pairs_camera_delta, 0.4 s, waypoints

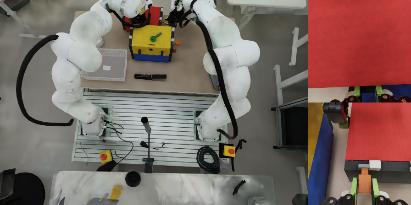R 79 -547 1200, -76 4 65, 13 -97 22, 20. L -91 -511 1217, 0 25 97, 99 12 -3, 19. Camera 1164, 0 -22 -98

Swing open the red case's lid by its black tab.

R: position x=+0 y=+0 z=+0 grip=-19 | L: position x=+2 y=-21 z=-40 rotation rx=+8.0 ry=+1.1 rz=-0.1 grip=-19
